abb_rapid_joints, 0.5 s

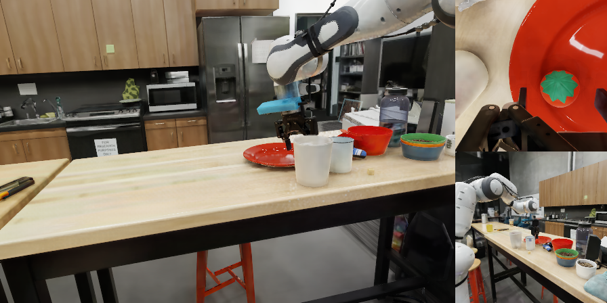R joints -1 20 -2 -93 -6 106 78, 626 -55 46, -14 -10 -98, 97 17 -16, 74. Camera 22 625 307, 80 -53 -28, -57 -82 -6
MoveAbsJ [-0.9,20.0,-2.1,-92.6,-6.1,105.5,78.3], vmax, fine, tool0;
g_MoveTo 74.0;

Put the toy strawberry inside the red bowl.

MoveAbsJ [-0.8,21.4,-2.1,-90.6,-7.0,103.6,79.3], vmax, fine, tool0;
g_MoveTo 74.3;
